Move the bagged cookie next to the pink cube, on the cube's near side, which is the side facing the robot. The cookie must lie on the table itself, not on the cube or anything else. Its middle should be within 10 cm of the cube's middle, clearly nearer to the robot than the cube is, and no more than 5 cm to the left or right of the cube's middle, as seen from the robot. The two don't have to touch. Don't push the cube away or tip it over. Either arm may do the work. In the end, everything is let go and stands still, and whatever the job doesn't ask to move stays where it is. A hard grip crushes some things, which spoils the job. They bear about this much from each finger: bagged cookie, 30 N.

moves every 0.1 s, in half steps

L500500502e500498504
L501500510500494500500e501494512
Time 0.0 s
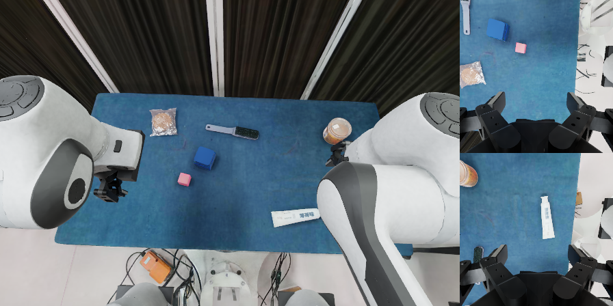C569 R563645283500600501498501400085e560562164 L442644290501600503492503400085e434562170

L500500524500486500500e501488526
L500504540500476500500e503478547
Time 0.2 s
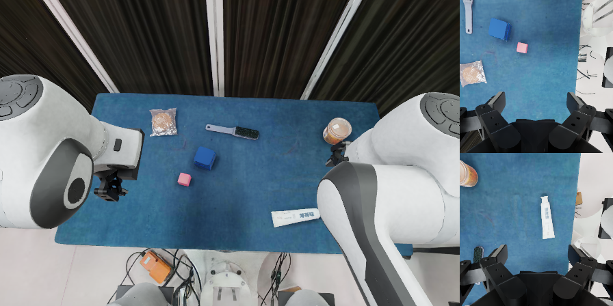C569 R563645283500600501498501400085e560562164 L443643291501600504495504400085e434562170

L500508558498466500500e505470571
L500516576494460497500e506460597
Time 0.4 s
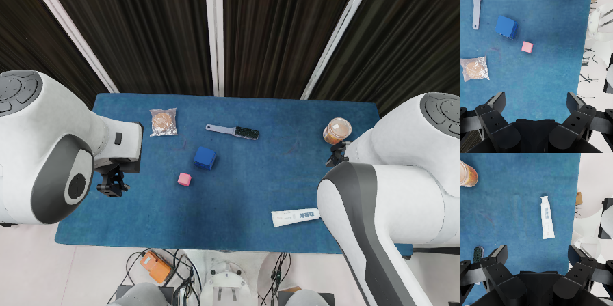C569 R563645283500600501498501400085e560562164 L443643294501600505503505400085e435561172

L500524595492452497500e508456621
L499534610492446497500e509456644
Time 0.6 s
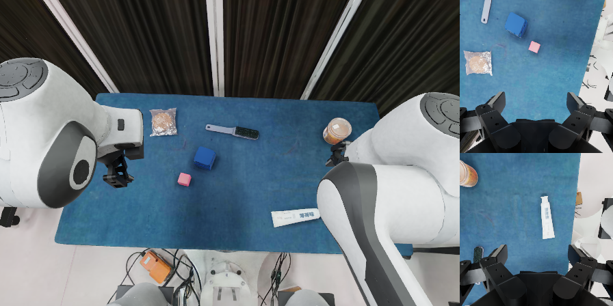C569 R563645283500600501498501400085e560562164 L443643300501600506515505401085e435558178

L497544622492440497500e510460658
L497554630490434497500e511466670
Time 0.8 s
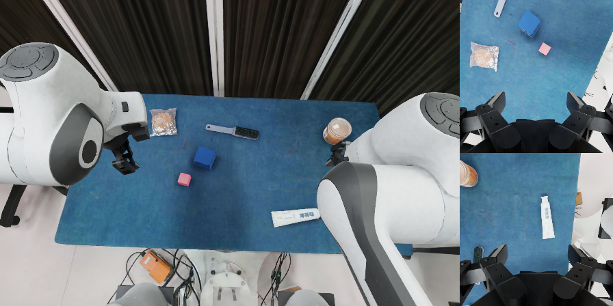C569 R563645283500600501498501400085e560562164 L443646308501600505530505405085e436556187

L494562634490430497500e510478678
L494574640492428497500e509490684
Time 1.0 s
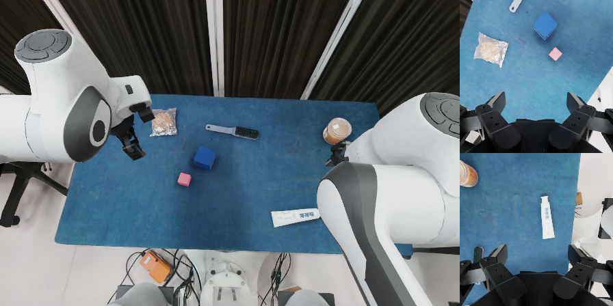C569 R563645283500600501498501400085e560562164 L443649317501600504546504411085e436554198

L493584642492426497500e509502686
L491596642492424497500e507516686
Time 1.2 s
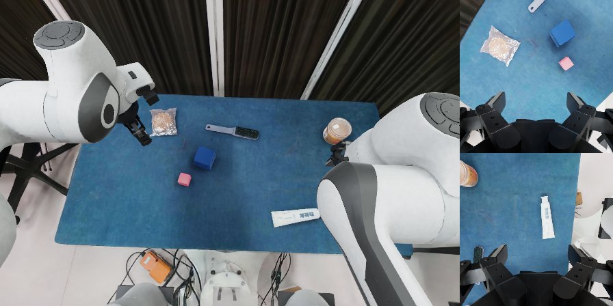C569 R563645283500600501498501400085e560562164 L442655326501600504562503422085e437554210

L492608640492424497500e507528686
L490616636494424497500e505542682
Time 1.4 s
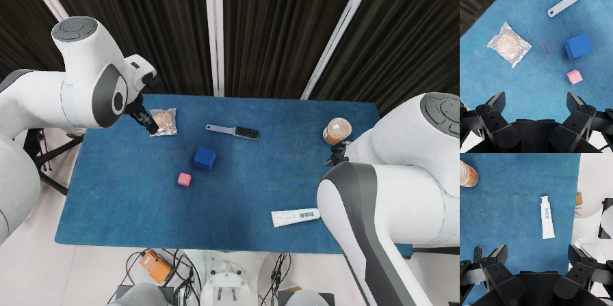C569 R563645283500600501498501400085e560562164 L442662335501600503576502435085e437555222

L491626630494426499500e504554675
L490630620494428499500e503564665
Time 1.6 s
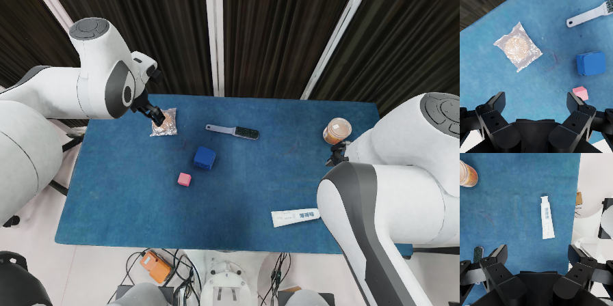C569 R563645283500600501498501400085e560562164 L441670344501600502587501451085e438558234

L490634612494430499500e502572655
L489634601496432500500e501578643
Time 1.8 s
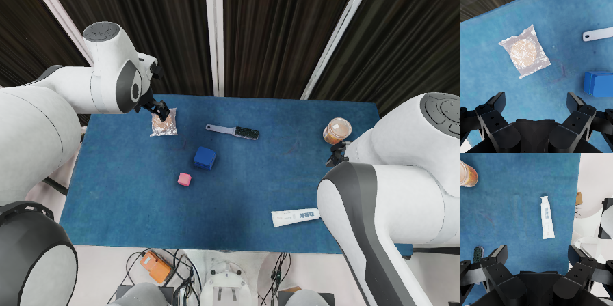C569 R563645283500600501498501400085e560562164 L441680351500600501594500467085e438563244

L489630591496436500500e501582629
L490624579498442500500e500580613
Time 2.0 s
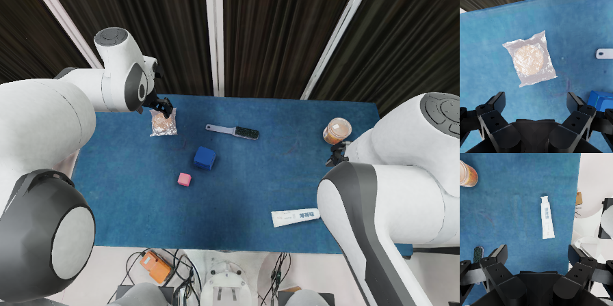C569 R563645283500600501498501400085e560562164 L440689357500600501598500482085e438568252

L489616569498448500500e500578599
L490604559498454500500e500572582
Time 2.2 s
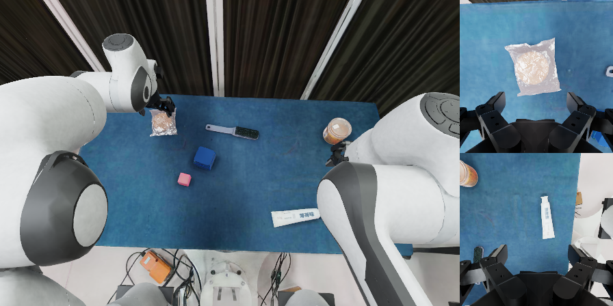C569 R563645283500600501498501400085e560562164 L439697361500600500600500495085e438573259

L491588547498462500500e499564568
L492570539500470500500e499552552
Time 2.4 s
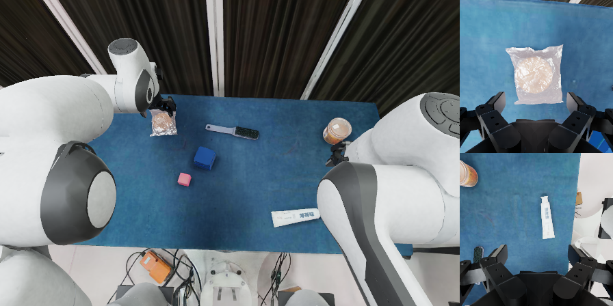C569 R563645283500600501498501400085e560562164 L439703363500600500600500504085e438577263

L495548530500478500500e498538538
L496530520500486500500e500526524
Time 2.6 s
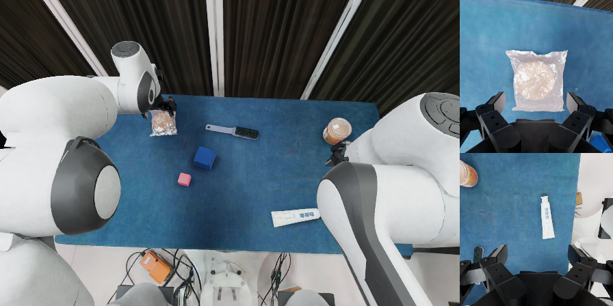C569 R563645283500600501498501400085e560562164 L439706365500600500600500508085e438579266

L497516514500492500500
L497510512500494500500
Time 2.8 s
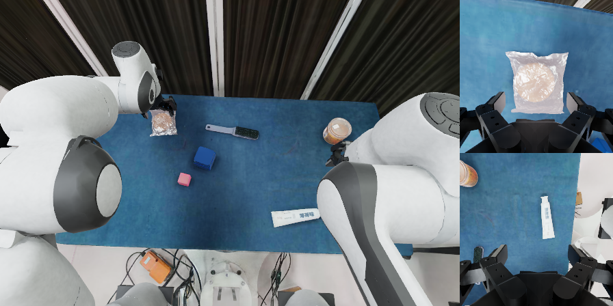C569 R563645283500600501498501400085e560562164 L439707366500600500600500509085e438580266

L497510510
L497512508
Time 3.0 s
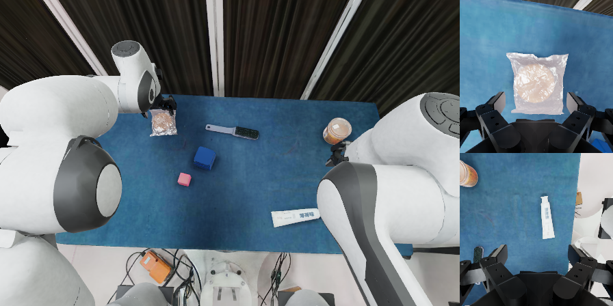C569 R563645283500600501498501400085e560562164 L438707366500600500599500510085e438580266

L499514506
L500512504
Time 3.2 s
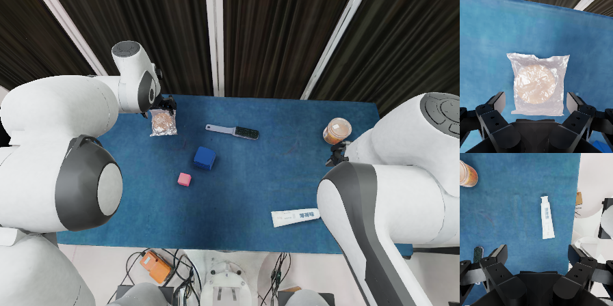C569 R563645283500600501498501400085e560562164 L438707366500600500599500511085e438580267

L500508502
hold
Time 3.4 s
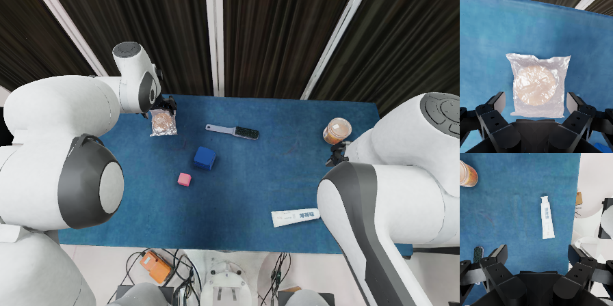C569 R563645283500600501498501400085e560562164 L438708367500600500599501512085e438581268

hold
hold
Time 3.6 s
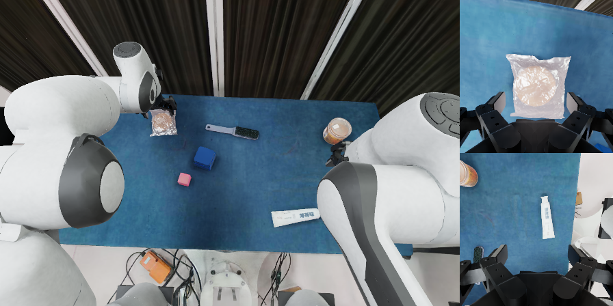C569 R563645283500600501498501400085e560562164 L438709367499600500599501512085e438581268

L500496498
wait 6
L502508502
L501516506
L501530506
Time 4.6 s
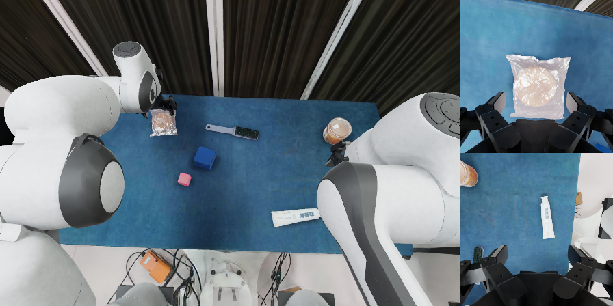C569 R563645283500600501498501400085e560562164 L438709367499600500599501512085e438582268

L503542508
L503546510
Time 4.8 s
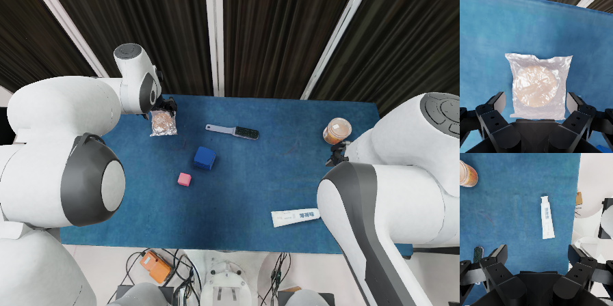C569 R563645283500600501498501400085e560562164 L438711366499600499599501512085e438582269

L503546512
L503542514
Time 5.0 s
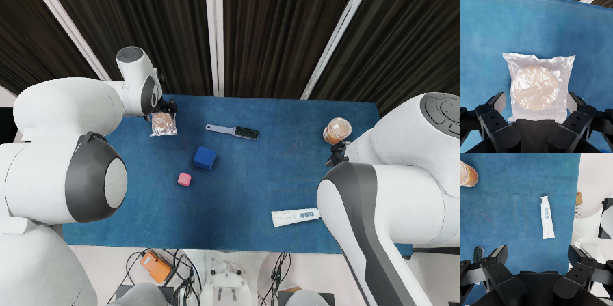C569 R563645283500600501498501400085e560562164 L438714366499600499599501512085e438584270

L503536514
L503532514
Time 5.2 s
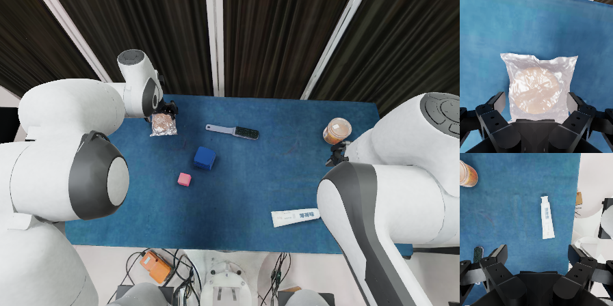C569 R563645283500600501498501400085e560562164 L438716366499600499599501512085e438585271

L503530514
L503524512
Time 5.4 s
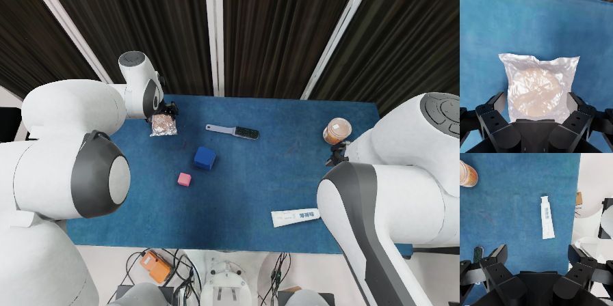C569 R563645283500600501498501400085e560562164 L438717366499600499599501512085e438586271

L503524510
L503524508
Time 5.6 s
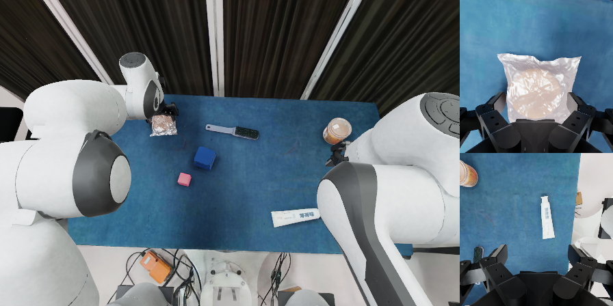C569 R563645283500600501498501400085e560562164 L438718366499600499599501512085e438586272

L503522508
L503522506
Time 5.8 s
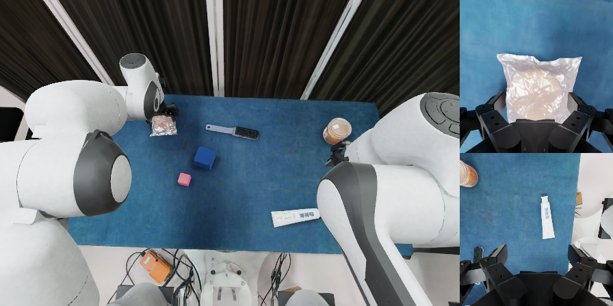C569 R563645283500600501498501400085e560562164 L438719366499600499599501512085e438587272

L503522506
L503520506
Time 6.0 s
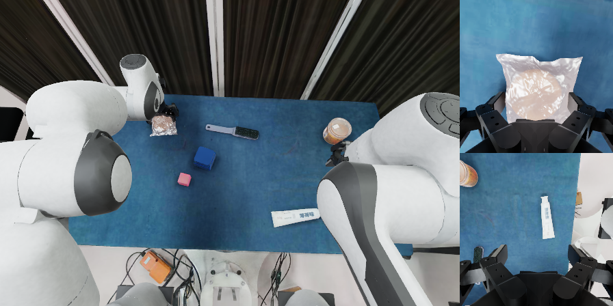C569 R563645283500600501498501400085e560562164 L438720366499600499599501512085e438587272

L503520506
L503516506
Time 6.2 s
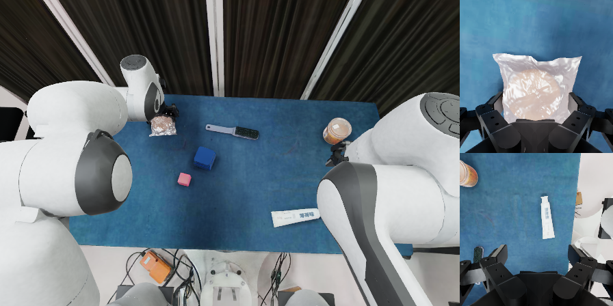C569 R563645283500600501498501400085e560562164 L438720366499600499599501512085e438587272

L503512506
L503510508
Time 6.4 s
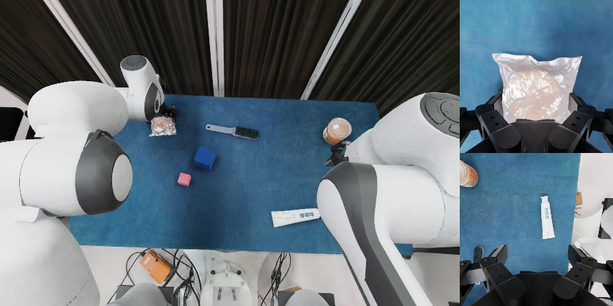C569 R563645283500600501498501400085e560562164 L438721366499600499599501512085e438587273

L503510508
L503510506
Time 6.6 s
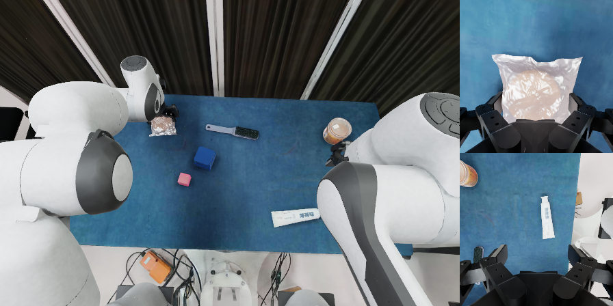C569 R563645283500600501498501400085e560562164 L438721366499600499599501512085e438588273

L503508506
L504504504
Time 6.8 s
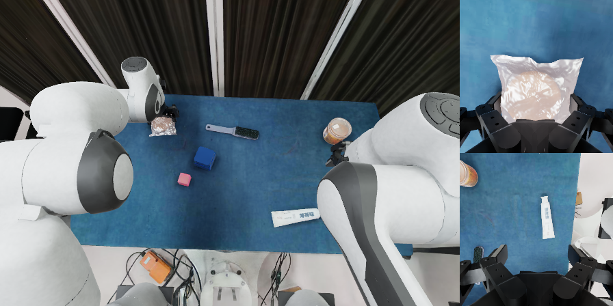C569 R563645283500600501498501400085e560562164 L438722367499600500599501512085e438588273

L504500504
hold
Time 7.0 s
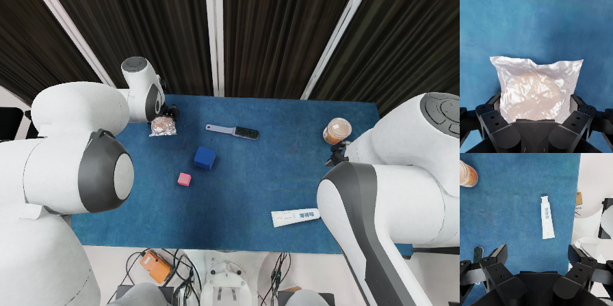C569 R563645283500600501498501400085e560562164 L438722367499600500599501512085e438589273

hold
hold
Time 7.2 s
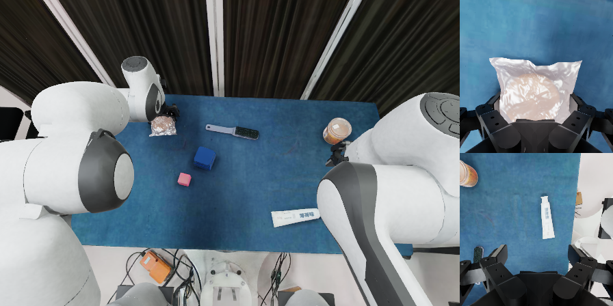C569 R563645283500600501498501400085e560562164 L438722367500600500599500512085e438589273

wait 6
L498500496500500500495
L498500496500500500495
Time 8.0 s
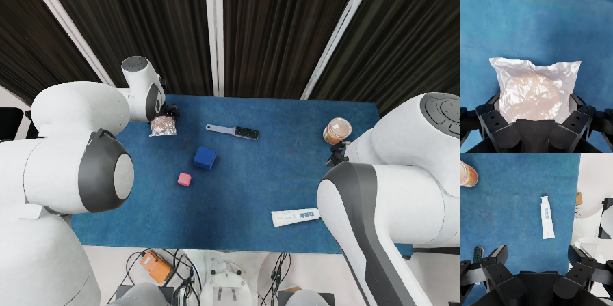C569 R563645283500600501498501400085e560562164 L438722367500600500599500512082e438589273

L498500496500500500495
hold
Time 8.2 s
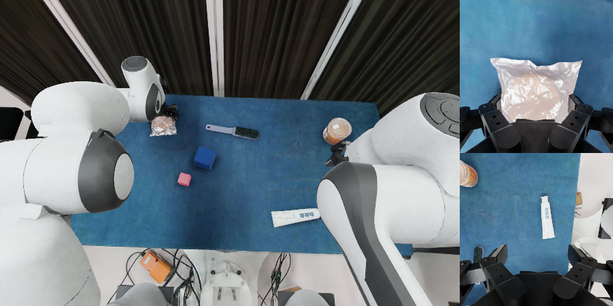C569 R563645283500600501498501400085e560562164 L438722367500600500599500512080e438588273

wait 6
L499486490
L500474482
L508442459
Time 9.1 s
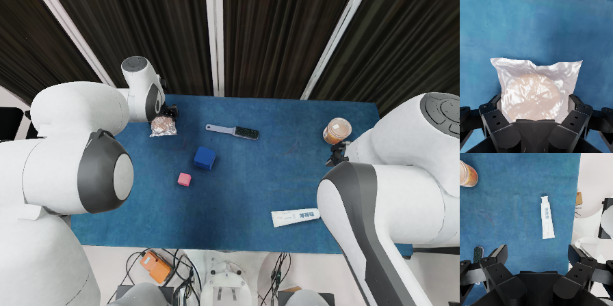C569 R563645283500600501498501400085e560562164 L438721366500600500599500512080e438588273

L515410437
L524404420
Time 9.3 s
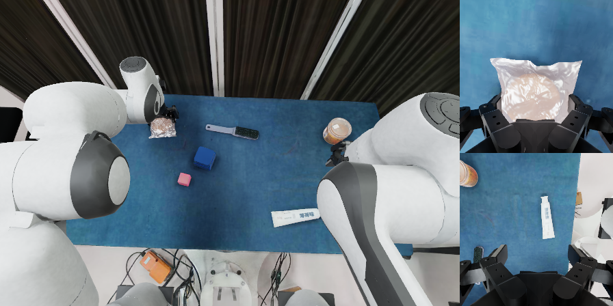C569 R563645283500600501498501400085e560562164 L439718363500600499599500512080e438584270

L530408407
L535424399
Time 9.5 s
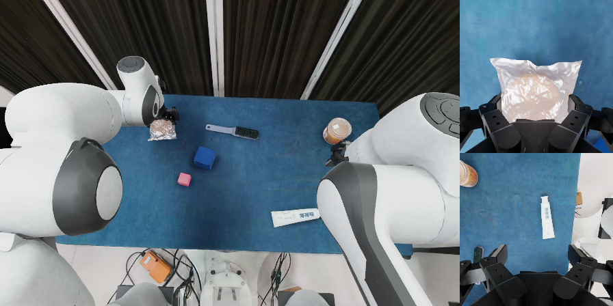C569 R563645283500600501498501400085e560562164 L441712357500600499599500511080e439578264

L526446420
L526464422
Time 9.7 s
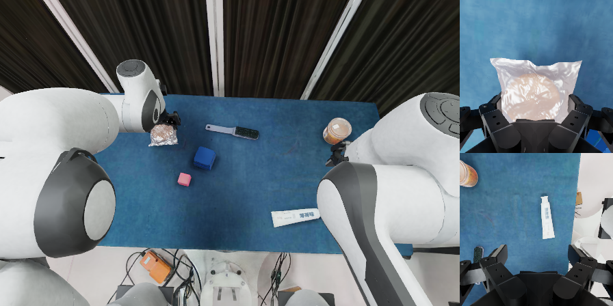C569 R563645283500600501498501400085e560562164 L443708350500600499599500511080e439573259

L526476420
L529482413
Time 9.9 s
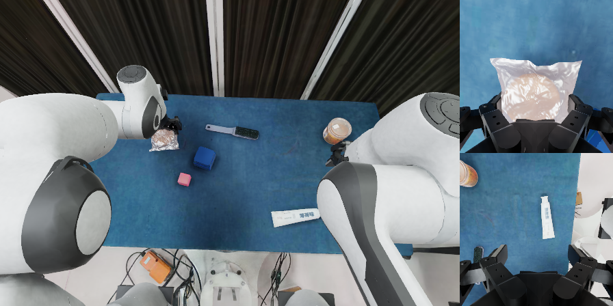C569 R563645283500600501498501400085e560562164 L445708344500600498599500511080e440570256

L525482430
L528480428
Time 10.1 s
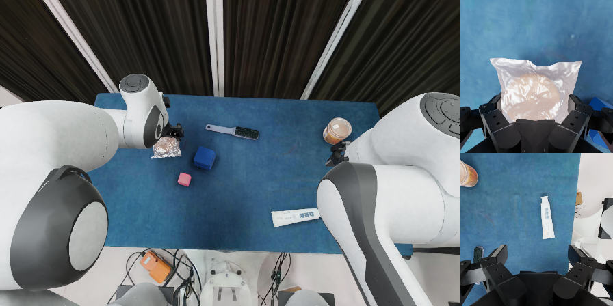C569 R563645283500600501498501400085e560562164 L447709338500600498599500511080e440568253

L528476426
L531478417
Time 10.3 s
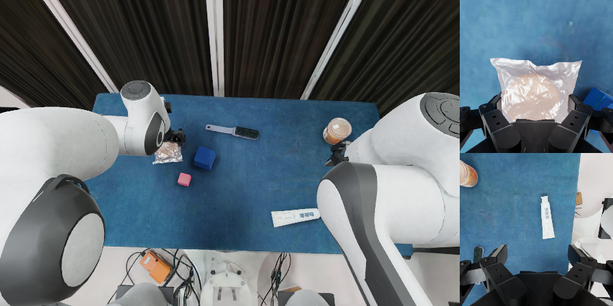C569 R563645283500600501498501400085e560562164 L449709333500600498599500512080e441566250

L525478432
L526478428
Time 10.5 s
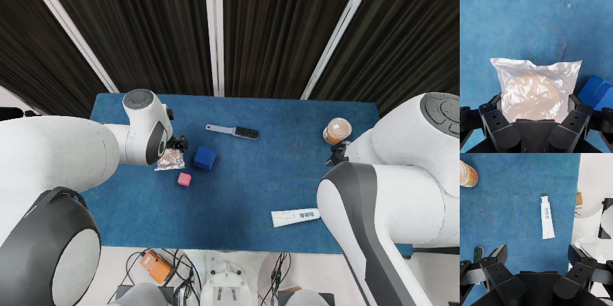C569 R563645283500600501498501400085e560562164 L451709327500600498599500512080e441564247

L528476426
L531478419
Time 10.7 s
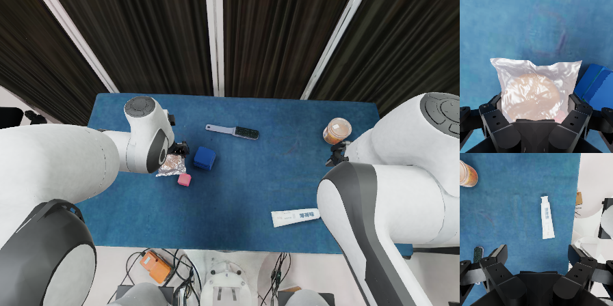C569 R563645283500600501498501400085e560562164 L453708322500600498599500512080e441563243

L525478434
L527478430
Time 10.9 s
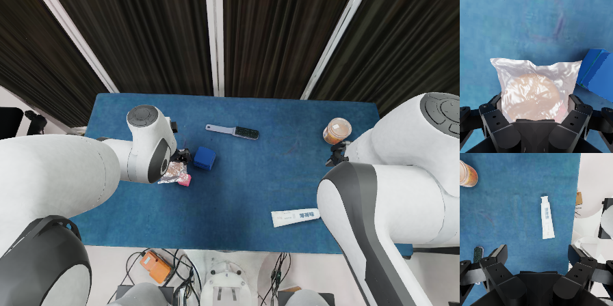C569 R563645283500600501498501400085e560562164 L455708316500600498599500512080e442561240

L528478428
L531478419
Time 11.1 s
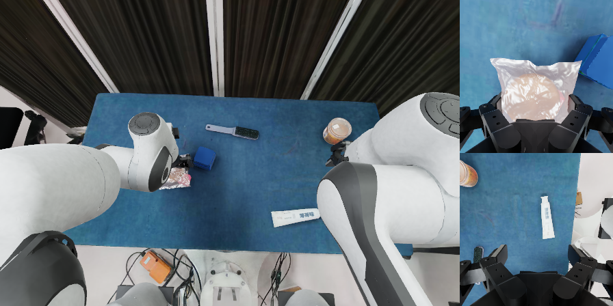C569 R563645283500600501498501400085e560562164 L456708310500600498599500512080e442560237

L525478436
L527478432
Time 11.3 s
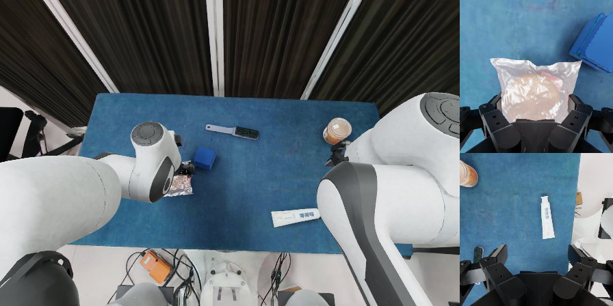C569 R563645283500600501498501400085e560562164 L458708304500600498599500512080e442558233

L527478434
L527480434
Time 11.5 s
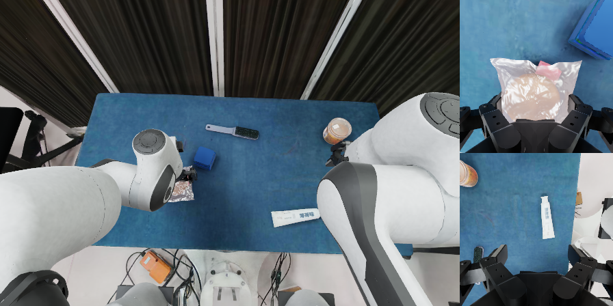C569 R563645283500600501498501400085e560562164 L460708299500600498599500512080e442557230

L524480442
L521482452
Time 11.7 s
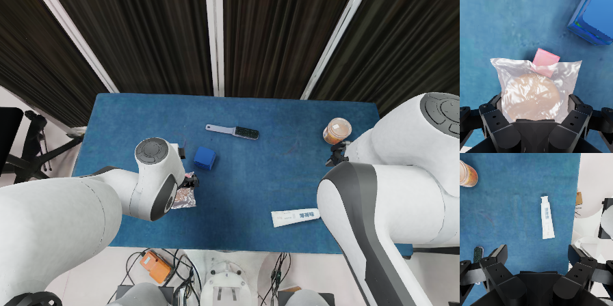C569 R563645283500600501498501400085e560562164 L461708294500600498599501512080e442556227

L518484464
L517486472
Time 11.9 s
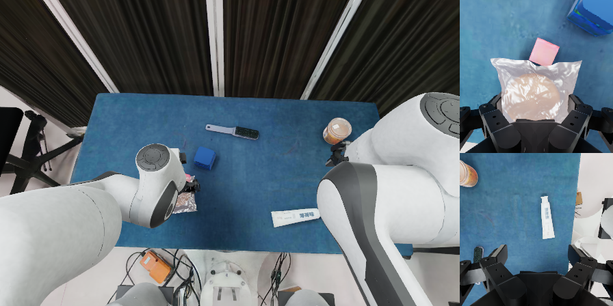C569 R563645283500600501498501400085e560562164 L462708291500600498599501512080e442556225

L516488478
L516488482
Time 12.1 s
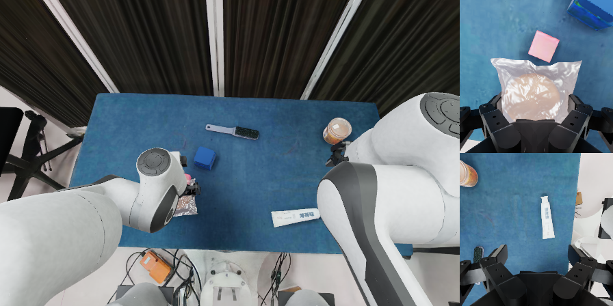C569 R563645283500600501498501400085e560562164 L463708289499600498599501512080e442556224

L515486490
L515490493
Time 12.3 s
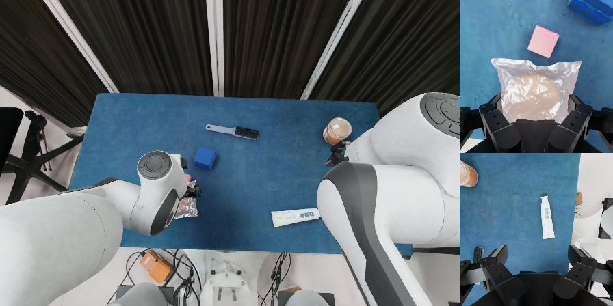C569 R563645283500600501498501400085e560562164 L463709287499600498599501512080e442555223

L515492495
L515496495
